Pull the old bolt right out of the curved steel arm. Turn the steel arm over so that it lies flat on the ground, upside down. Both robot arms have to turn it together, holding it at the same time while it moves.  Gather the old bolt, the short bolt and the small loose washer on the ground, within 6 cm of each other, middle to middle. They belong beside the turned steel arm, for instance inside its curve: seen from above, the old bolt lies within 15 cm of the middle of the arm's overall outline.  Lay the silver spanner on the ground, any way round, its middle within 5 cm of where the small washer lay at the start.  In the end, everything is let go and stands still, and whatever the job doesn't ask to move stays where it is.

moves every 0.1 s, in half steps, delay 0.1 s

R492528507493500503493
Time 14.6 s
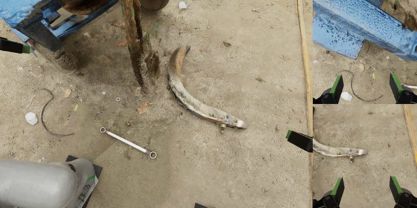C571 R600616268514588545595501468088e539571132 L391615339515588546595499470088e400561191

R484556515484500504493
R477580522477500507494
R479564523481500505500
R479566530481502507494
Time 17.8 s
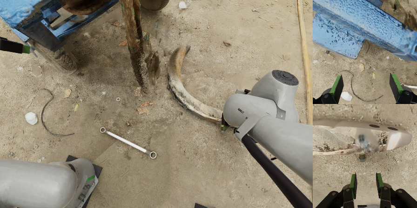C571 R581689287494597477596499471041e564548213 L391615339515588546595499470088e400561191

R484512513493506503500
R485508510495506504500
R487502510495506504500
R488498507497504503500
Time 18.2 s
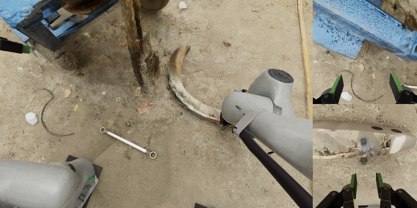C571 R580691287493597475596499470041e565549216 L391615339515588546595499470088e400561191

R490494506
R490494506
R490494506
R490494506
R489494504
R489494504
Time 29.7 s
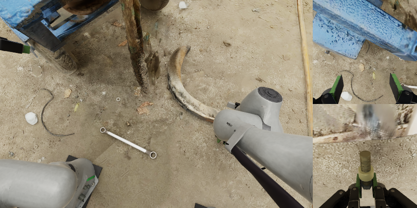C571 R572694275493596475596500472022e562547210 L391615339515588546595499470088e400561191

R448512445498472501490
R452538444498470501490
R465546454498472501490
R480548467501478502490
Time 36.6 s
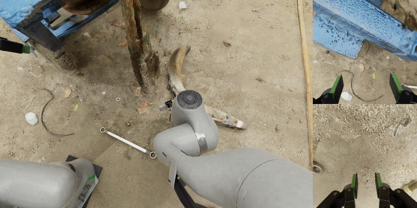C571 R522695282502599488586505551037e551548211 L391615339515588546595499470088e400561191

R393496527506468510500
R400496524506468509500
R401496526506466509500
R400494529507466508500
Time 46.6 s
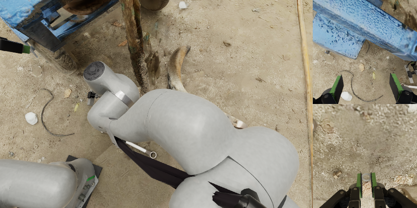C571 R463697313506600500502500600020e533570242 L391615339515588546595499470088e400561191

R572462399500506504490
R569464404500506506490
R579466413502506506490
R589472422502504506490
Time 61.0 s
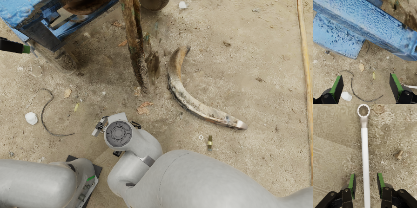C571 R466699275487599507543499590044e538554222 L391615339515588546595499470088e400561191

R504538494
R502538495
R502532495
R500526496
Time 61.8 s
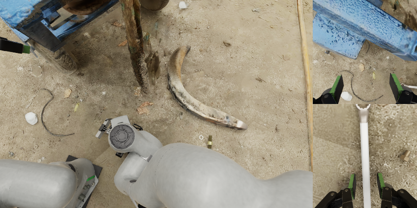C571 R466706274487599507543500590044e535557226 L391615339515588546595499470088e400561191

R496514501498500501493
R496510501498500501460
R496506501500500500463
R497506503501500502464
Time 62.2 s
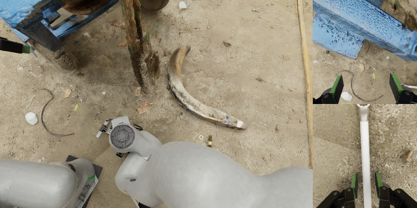C571 R466707274487599506543500590022e535557227 L391615339515588546595499470088e400561191

R496504501501500502478
R496504501501500502485
R496504501501500502485
R496504501501500502485
R496504501
R496504501
R496504501
R496504501
R496504501
R496504501
R496504501
R496504501
R496504501
R498504501
R498504501
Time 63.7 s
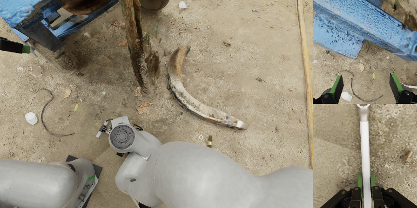C571 R466707275486599507543500590015e536557227 L391615339515588546595499470088e400561191

R498504501
R498504501
R497474510
R499442520500498504490
R499430546501496508490
R503420568504492509490
R509432561502492506490
R504450565501492504490
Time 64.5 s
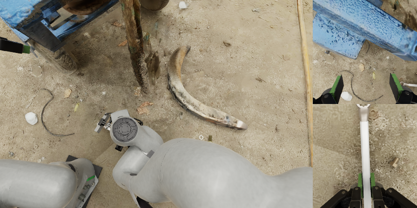C571 R465700283481598509541500591015e538556227 L391615339515588546595499470088e400561191

R494466567499492503490
R487474565499492503490
R473486573496492501490
R464496579494492500490
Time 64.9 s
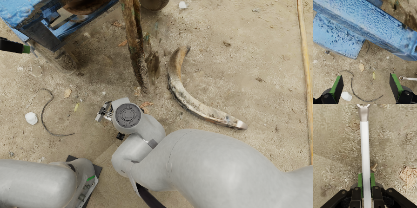C571 R464696295480597511539498592015e540558231 L391615339515588546595499470088e400561191

R463502570493494498490
R459508576492494497490
R456510580493494494490
R457508571495494493490
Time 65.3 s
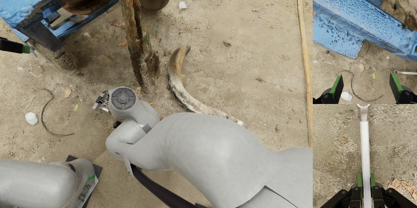C571 R460698304481598509539500592015e538563236 L391615339515588546595499470088e400561191

R454508574495494493490
R451508577495494493490
R459504566495494493490
R461506565496496495490
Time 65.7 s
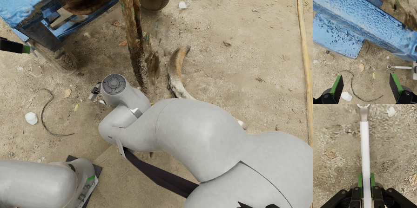C571 R454700315484598507538500592015e534570243 L391615339515588546595499470088e400561191

R467508558496496495490
R470506550496496495490
R474508543497494497490
R477506535497494497490
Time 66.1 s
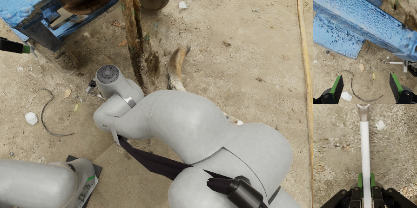C571 R451703323485599507539500592015e531576248 L391615339515588546595499470088e400561191

R481504527497494499490
R485502521497494499490
R488498518497494499490
R492498512497494497490
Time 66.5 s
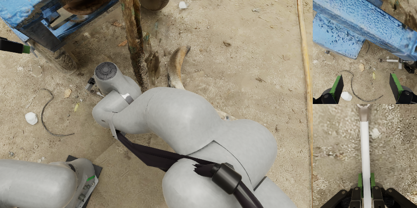C571 R448706326485599507539500592015e529581251 L391615339515588546595499470088e400561191

R494500507497494497490
R494498502497494499490
R496498500497494499490
R496494500497494499490
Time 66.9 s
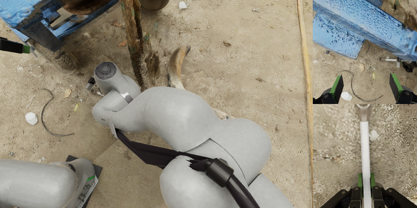C571 R448707327486599507539500592015e529582251 L391615339515588546595499470088e400561191

R496494500497494499490
R496494500497494499490
R496494500497494499490
R496494500497494499490
R496494500497494499490
R497494499
R497494499
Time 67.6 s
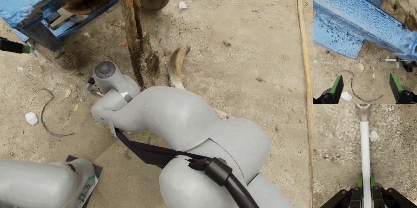C571 R448707327486599506537499593015e528583251 L391615339515588546595499470088e400561191

R499494496
R499494496
R499494496
R499494496
R499494496
R499494496
R499494496
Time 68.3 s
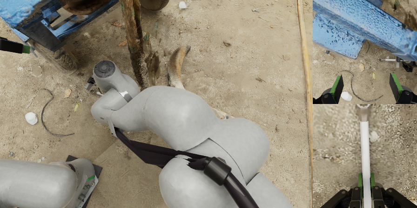C571 R448707328487599506536499593015e528583252 L391615339515588546595499470088e400561191

R498496494
R496496495
R496496495
R497496497
R499496496
R499496496
R497496497
R497496497
R499496496
R497496497
R497496497499500503524
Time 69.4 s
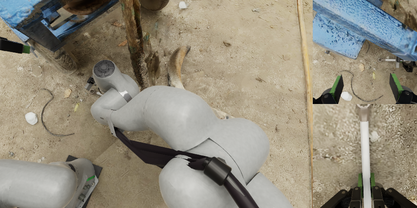C571 R448707327487599506536500593015e528583252 L391615339515588546595499470088e400561191

R497496497499500503524
R497496497499500503524
R499498496499502503516
R500500494
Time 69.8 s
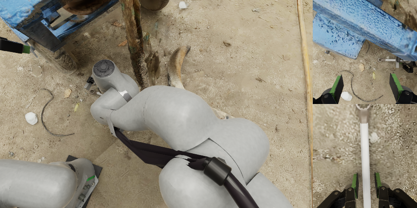C571 R447706328486599506536499593039e528582251 L391615339515588546595499470088e400561191

R502500493
R502500493
R502502493
R502502495
R502502495
R502502493
R502502495
R517474483497504499500
R532446472497506497500
R543426455493516492500
R550416435489524487500
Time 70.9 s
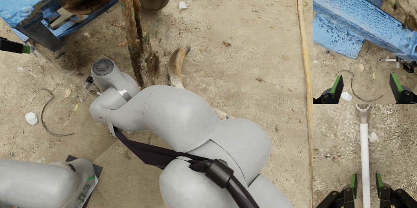C571 R449702327488599505537499593039e529580249 L391615339515588546595499470088e400561191

R553418417486534482500
R551426405485540478500
R546438400484542476500
R543446403485544474500
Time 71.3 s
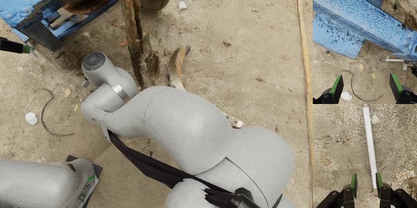C571 R455689315501600498552501585039e530571242 L391615339515588546595499470088e400561191

R545468411486546475500
R546488420487546477500
R548524431486546482500
R549550440487546484500
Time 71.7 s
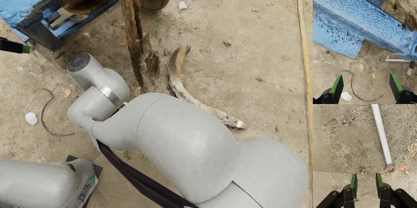C571 R459687305511599489568500573039e529568238 L391615339515588546595499470088e400561191

R541548456491536488500
R534552465493530492500
R525550471493526494500
R519550473494524496500
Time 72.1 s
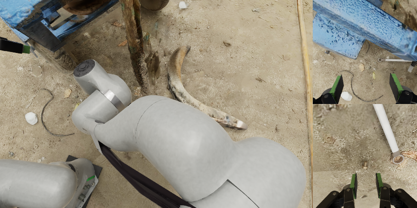C571 R464694300514598484576500565039e529568239 L391615339515588546595499470088e400561191

R516546476497522497500
R510534483499516498500
R507530486500514500500
R506528487500512500500
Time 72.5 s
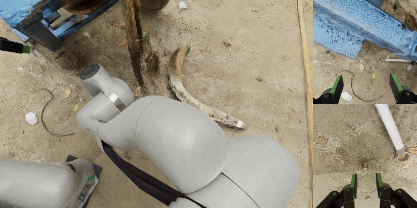C571 R465698298516597481579500562039e528570240 L391615339515588546595499470088e400561191

R506528489502512499500
R508530488503512501500
R508532488503512501500
R508532488503512501500
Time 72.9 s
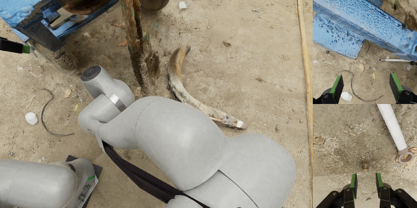C571 R466700298516597480579499561039e528570241 L391615339515588546595499470088e400561191

R506526489503512501500
R505520491503510501500
R503514492503510501500
R504512494503510501500
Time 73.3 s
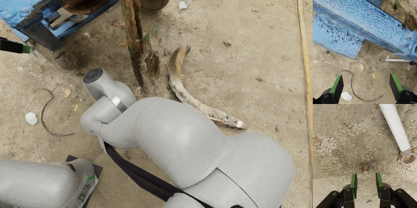C571 R466702297516597480580499560039e528571241 L391615339515588546595499470088e400561191

R504512494503510501500
R504512494503510501500
R502510495503510501500
R504508494503508501500
R502504495
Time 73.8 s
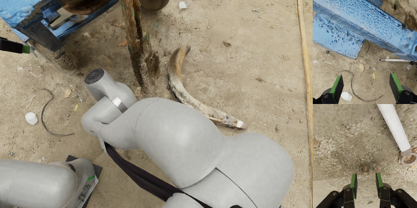C571 R467703297515597480582499558039e527571241 L391615339515588546595499470088e400561191

R502500495
R500500496
R501498497
R501498497
R503498497
R503498497
R503498497
R503498497
R501498497
R503498497
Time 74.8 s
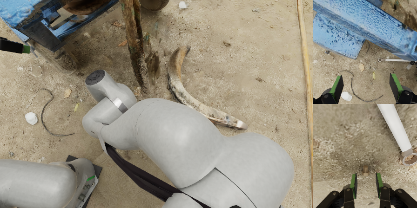C571 R467704297514597480582499557039e527571241 L391615339515588546595499470088e400561191

R503496497
R501496497
R501496497
R501494497
R501494497
R501494497
R504494499
R503504497
R503514497
R501514497
R501516497
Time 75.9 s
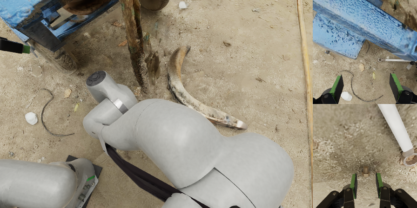C571 R467705296514597481583499556039e527571241 L391615339515588546595499470088e400561191

R500520500
R498518501
R498520501
R497520503
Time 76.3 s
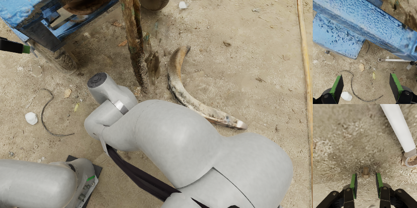C571 R467706296514597481583499556039e527571241 L391615339515588546595499470088e400561191

R497520503
R497520503
R497518503
R497518503
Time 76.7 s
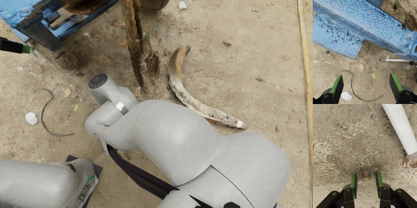C571 R467708295514597481583499556039e527572241 L391615339515588546595499470088e400561191

R498514505499498498495
R498514505499498498495
R498512505499498498490
R496510506500498500495
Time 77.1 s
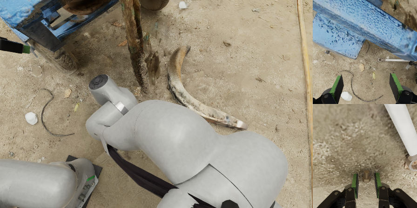C571 R467709295514597480583499556032e526572242 L391615339515588546595499470088e400561191

R497510508500498500489
R498510507500498500494
R499512509500500500471
R501512508499500498476
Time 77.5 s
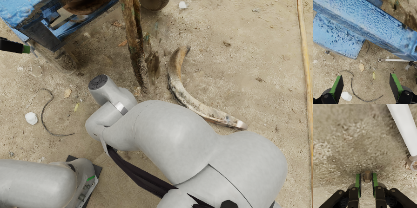C571 R467709295514597480583500556020e526572242 L391615339515588546595499470088e400561191

R501512508499500498478
R501512508499498498483
R501512508499498498483
R501512508499498498483
R501512508
R501512508
R501512508
R501512508
R501512508
R501512508
R501512508
R501512508
R501512508
R501512508
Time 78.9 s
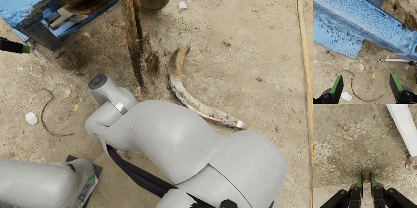C571 R467709295514597480583500556017e527571241 L391615339515588546595499470088e400561191

R501512508
R501512508
R511490496
R519468484500500500490
R537448464500506500490
R553430445499514498490
R565422425499522498490
R569420415500528500490
R566430416500528500490
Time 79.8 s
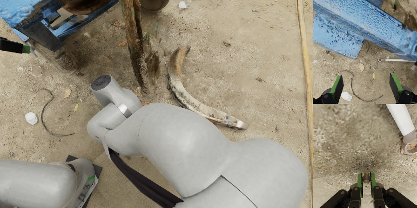C571 R474701288513597478588499548017e531564235 L391615339515588546595499470088e400561191

R567438413501530502490
R565444414501532502490
R562450417501532502490
R571452423503536501490
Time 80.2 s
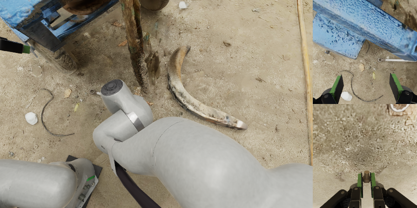C571 R483695278510596475594499534017e537556225 L391615339515588546595499470088e400561191

R576454427503540501490
R567462441503534503490
R577470455505536502490
R586476466505542502490
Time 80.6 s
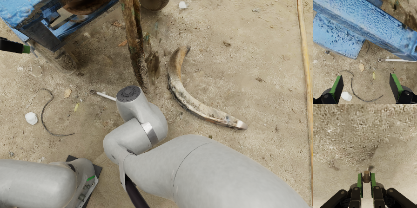C571 R491692271506596473598499519017e542551218 L391615339515588546595499470088e400561191

R570482477504534500490
R578486486504536500490
R582488491504542500490
R568490492504534500490
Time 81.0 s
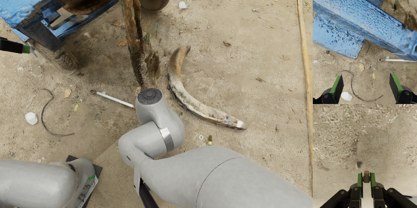C571 R502692270502596472600498500017e546549212 L391615339515588546595499470088e400561191

R577490493504538500490
R581490494505542502490
R566490493505536502490
R574490492507538502490
